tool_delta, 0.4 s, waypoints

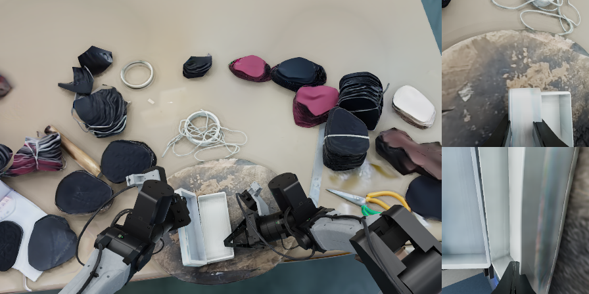R 20 975 202, -87 46 -18, 46 89 8, 0. L -92 924 275, 30 76 57, 87 -47 17, 16. Camera 1017, 0 91 40, 100 0 0

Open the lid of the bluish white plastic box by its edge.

R504493491499501500500 L492491499501498500491
